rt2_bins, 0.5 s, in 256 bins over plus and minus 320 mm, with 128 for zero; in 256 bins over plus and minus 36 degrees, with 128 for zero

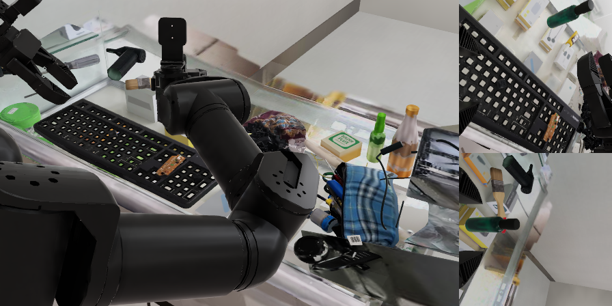R 626 98 127, 76 55 -34, 58 -81 0, 55. L 463 264 112, 37 -55 -75, -83 -56 0, 54. Camera -152 -551 667, 67 45 -59, 56 -83 0

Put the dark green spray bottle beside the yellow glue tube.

0 120 122 134 128 128 128 108 128 128 128 128 128 128 108
